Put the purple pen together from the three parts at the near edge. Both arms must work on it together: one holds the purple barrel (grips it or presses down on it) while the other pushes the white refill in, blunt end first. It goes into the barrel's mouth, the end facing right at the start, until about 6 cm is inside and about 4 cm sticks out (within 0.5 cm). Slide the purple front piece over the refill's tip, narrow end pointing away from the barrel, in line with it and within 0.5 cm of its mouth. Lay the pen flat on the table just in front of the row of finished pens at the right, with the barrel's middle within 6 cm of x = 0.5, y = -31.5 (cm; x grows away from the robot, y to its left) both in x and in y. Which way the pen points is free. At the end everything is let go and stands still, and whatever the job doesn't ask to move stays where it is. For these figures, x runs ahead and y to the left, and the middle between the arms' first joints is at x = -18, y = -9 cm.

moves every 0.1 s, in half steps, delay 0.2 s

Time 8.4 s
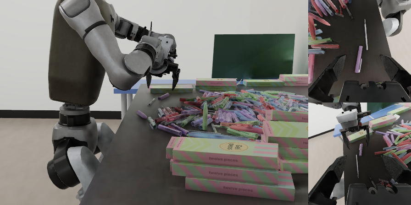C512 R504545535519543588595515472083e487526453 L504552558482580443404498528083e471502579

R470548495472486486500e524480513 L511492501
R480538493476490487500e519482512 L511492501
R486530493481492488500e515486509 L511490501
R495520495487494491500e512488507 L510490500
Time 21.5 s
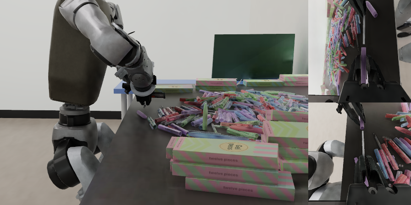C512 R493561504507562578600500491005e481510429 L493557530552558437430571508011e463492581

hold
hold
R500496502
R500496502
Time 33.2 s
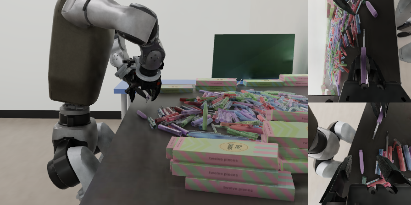C512 R491557498484580558596499528055e493499435 L493556530552558437430571508011e463492581

R502500485495494497500
R503500487495496497500
R501500496
hold
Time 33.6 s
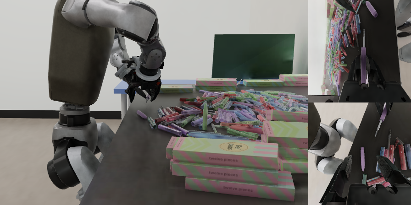C512 R491557496482581555595499531055e492498434 L493556530552558437430571508011e463492581

hold
hold
hold
R502508501500498500473
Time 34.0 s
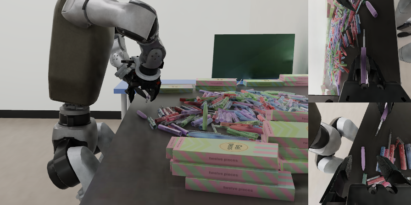C512 R491557496482582555595499532055e493498434 L493556530552558437430571508011e463492581

R501516504500498500473
R502524508502498500483
R500528506
R501532504
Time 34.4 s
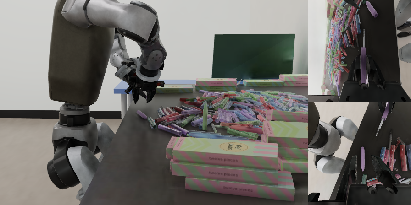C512 R491559497481582555594500533029e493500435 L493556530552558437430571508011e463492581

R501532504500498498500
R500526502
R502520500
R502516500
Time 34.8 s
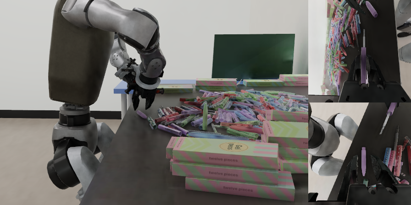C512 R490564498481582554594499534029e493503437 L493556530552558437430571508011e463492581

R500514500
R500512500
R500510500
R500506500500500500472
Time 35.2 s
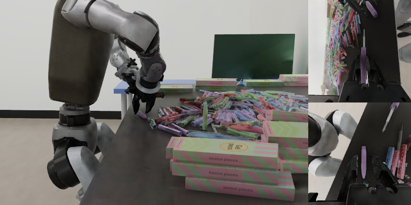C512 R491566497481582554594499534029e493504437 L493556530552558437430571508011e463492581

R500504500500500500472
R500502498500500500484
R501502498500500500490
R500502498500500500490
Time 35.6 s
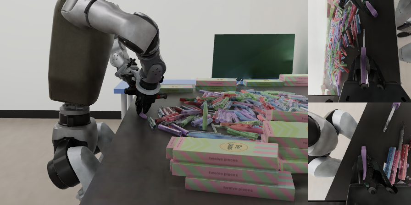C512 R490566498481582554594499535011e493504437 L493556530552558437430571508011e463492581

R501502498500502500490
R501498498500506500490
R501494498500512500490
R500484500500522502490
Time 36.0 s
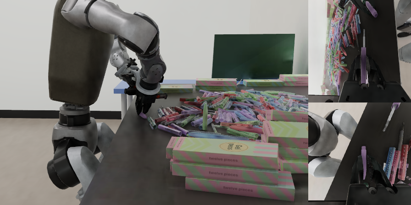C512 R491566498481582555594498534011e493504437 L493556530552558437430571508011e463492581

R501476504500528502490
R501472506500530502490
R504474507500530502490
R507480511500530502490
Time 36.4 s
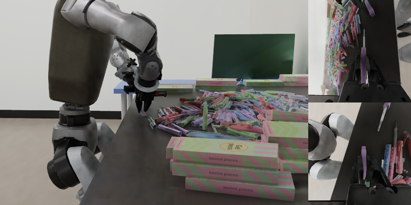C512 R491563498490582556598498521011e492504436 L493556530552558437430571508011e463492581

R508486515500528502490
R506492515500520502490
R505496511500518502490
R503498512500516502490
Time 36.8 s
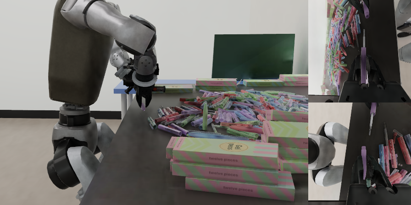C512 R492561500498582557600499505011e492506437 L493556530552558437430571508011e463492581

R503500514500518502490
R503500512500514500490
R502500508500512500490
R504498507500512500490
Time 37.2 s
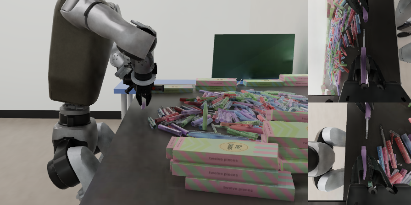C512 R492561502503582557600499496011e492508438 L493556530552558437430571508011e463492581

R501498506500508502490
hold
hold
hold
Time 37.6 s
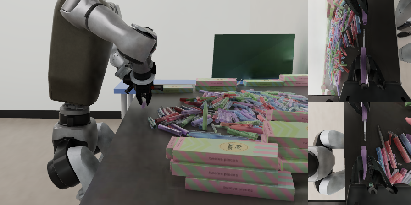C512 R493561503506582557600498492011e492509439 L493556530552558437430571508011e463492581

hold
R501500504
R503500505
R504500507
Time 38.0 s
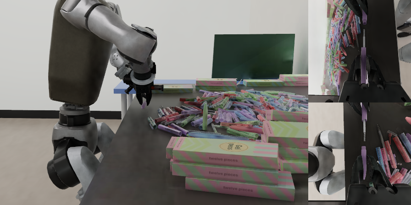C512 R493561503506582557600499492011e492510440 L493556530552558437430571508011e463492581

R504498507
R502498510
R502498510
R504498507
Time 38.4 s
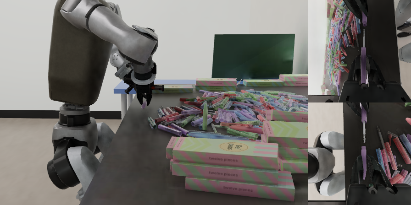C512 R493561504505582557600499491011e493510441 L493556530552558437430571508011e463492581

R503498505
R503498503
R503498503
hold
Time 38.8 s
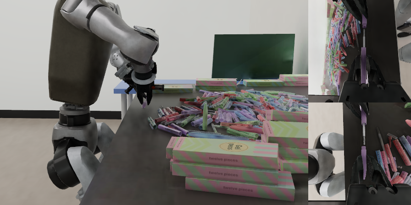C512 R493561505505582557600499491011e493510442 L493556530552558437430571508011e463492581

hold
hold
hold
hold
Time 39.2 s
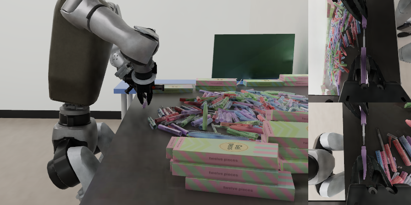C512 R493561506506582557600499491011e494510442 L493556530552558437430571508011e463492581

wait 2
R501498504
R501496506
R500498508
R500500508
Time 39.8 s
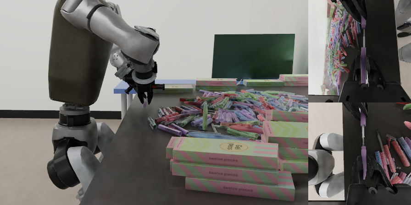C512 R494560506506582557600499492011e494510443 L493556530552558437430571508011e463492581

R500500508
R502500508
R501500506
R501500504
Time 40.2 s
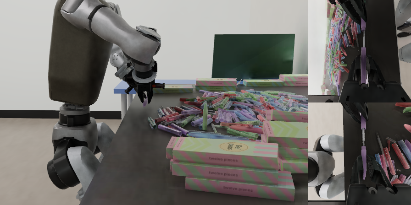C512 R494560508506582557600499492011e495511444 L493556530552558437430571508011e463492581

R500500502
hold
hold
hold
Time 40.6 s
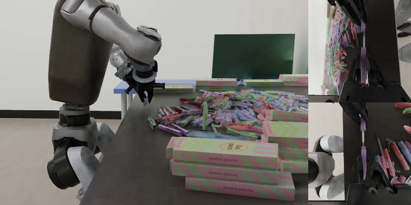C512 R494560509506582557600499492011e495511445 L493556530552558437430571508011e463492581

R499502502
R499504504
R500504506
R501504504
R500504502
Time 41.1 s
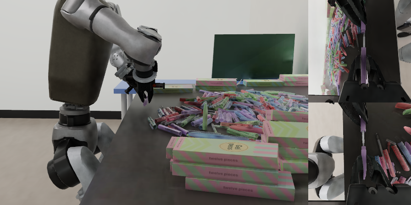C512 R494560509506582557600499491011e495511446 L493556530552558437430571508011e463492581

hold
hold
hold
hold
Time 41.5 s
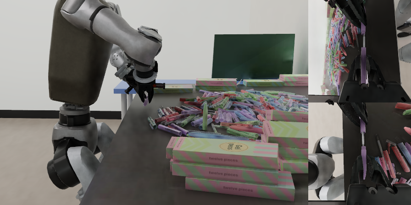C512 R494560510506582557600499491011e495512446 L493556530552558437430571508011e463492581

hold
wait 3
R500502500
R500504502
R500504502
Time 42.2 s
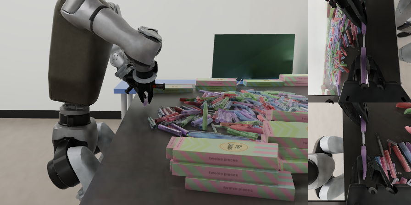C512 R494561510506582557600499492011e495512446 L493556530552558437430571508011e463492581

hold
hold
hold
hold
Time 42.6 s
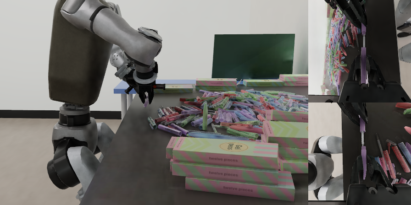C512 R494561510506582557600499491011e495512446 L493556530552558437430571508011e463492581

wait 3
R500500502
hold
R500500502
R501500504
R501500504
R501500504
hold
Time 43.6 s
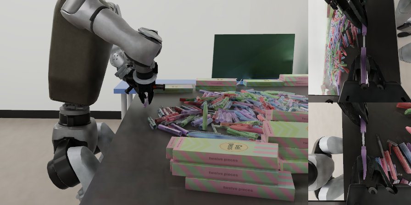C512 R494561510506582557600499491011e495512447 L493557530552559438430571508011e463492581

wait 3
R500498498
R500498494
R498498492
R499498488
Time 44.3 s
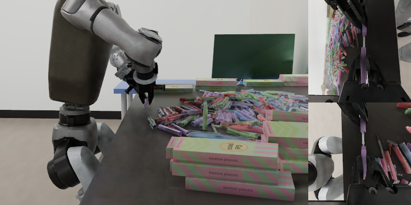C512 R494561510506582556600499491011e495512447 L493556530552558437430571508011e463492581

R497500488
R497500488
R496500491
R498500492
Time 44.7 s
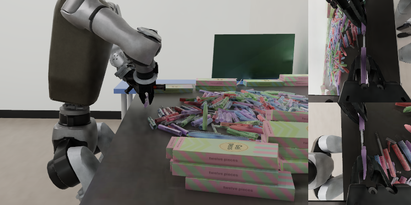C512 R494561509506582557600499491011e495511445 L493556530551558437430571508011e463492581

R497502497
hold
hold
hold
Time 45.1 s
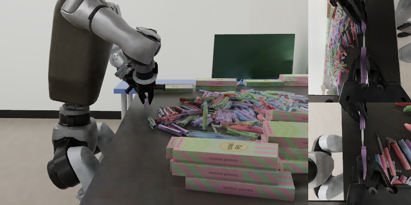C512 R494561508506582557600499491011e495511444 L493556530552558437430571508011e463492581

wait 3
R500500502
R501500504
R501500506
R501500506
R501500506
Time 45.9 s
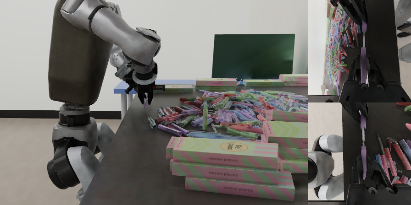C512 R494561508506582557600499492011e495512445 L493556530552558437430571508011e463492581

R502500508
R501500506
R503498503
R502498501
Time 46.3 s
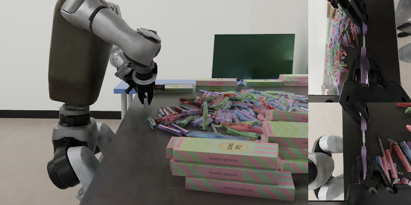C512 R494562510506582557600499492011e495512446 L493556530552558437430571508011e463492581

R503498503
R503498503
R502498501
R502498501
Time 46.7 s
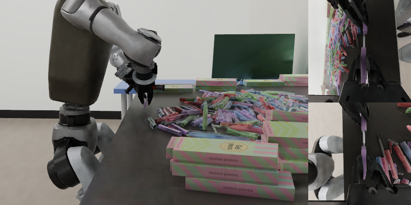C512 R494562510506582557600499492011e495512446 L493556530552558437430571508011e463492581

R502498501
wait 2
R502498501
R502498500
hold
R502496500
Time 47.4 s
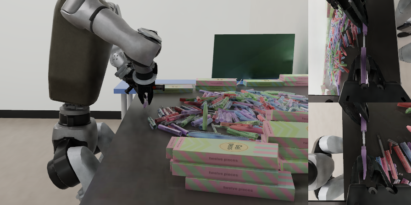C512 R494562510506582557600499492011e495512446 L493556530552558437430571508011e463492581

R502496501
R502496501
hold
hold
hold
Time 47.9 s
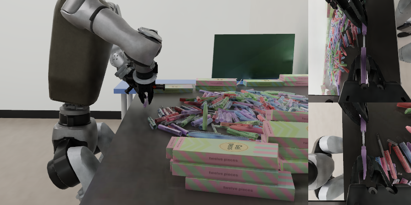C512 R494561510506582557600499492011e495512446 L493556530552558437430571508011e463492581

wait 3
R500500502
hold
R501500504
R501500504
R501500504
hold
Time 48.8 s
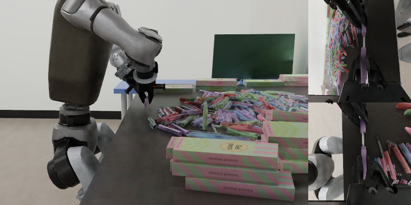C512 R494561511506582557600499492011e496512447 L493556530552558437430571508011e463492581

hold
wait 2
R499498504
R500498508
R501500512
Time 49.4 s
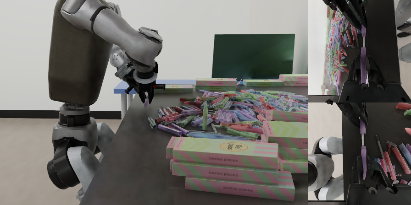C512 R494561511506582557600499491011e496512448 L493556530552558437430571508011e463492581

R501500512
R502500510
R502500510
R503500512
